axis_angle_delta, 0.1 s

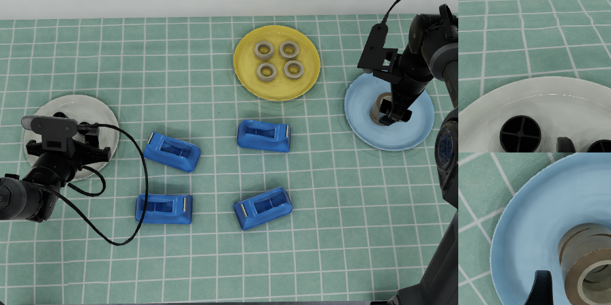R 399 -347 64, 0 0 -100, 91 -43 0, 74. L 362 249 41, 84 -10 -54, -12 -99 0, 47. Camera -1 0 858, 35 -3 -93, -3 -100 3

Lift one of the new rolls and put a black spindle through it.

right position: 0.1 0.3 -0.7; rotation: 0.25 -0.97 0.07 0.9; gripper: 7.3
left position: 0.3 -0.1 -0.2; rotation: 0.40 -0.88 0.25 0.1; gripper: 4.6
